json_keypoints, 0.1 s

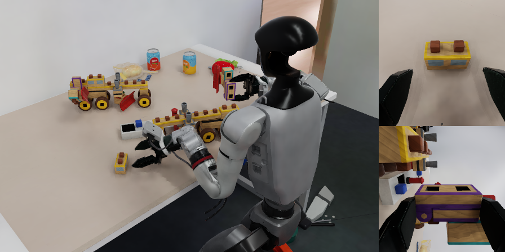R 297 -127 140, 28 96 1, 0 -1 100, 63. L 304 263 44, 58 70 -42, 77 -64 0, 78. Camera -525 738 754, 65 -54 -54, -64 -77 -1
{"right": {"points": [263.3, -241.8, 139.2, 297.0, -126.2, 98.7, 297.2, -127.1, 181.9]}, "left": {"points": [235.0, 179.4, 94.7, 342.4, 232.0, 44.5, 266.4, 294.6, 44.0]}}

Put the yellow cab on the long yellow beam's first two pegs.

{"right": {"points": [263.5, -241.7, 139.3, 297.1, -126.2, 105.6, 297.2, -126.9, 175.2]}, "left": {"points": [235.7, 180.6, 93.9, 343.5, 233.2, 44.4, 267.5, 296.0, 43.9]}}
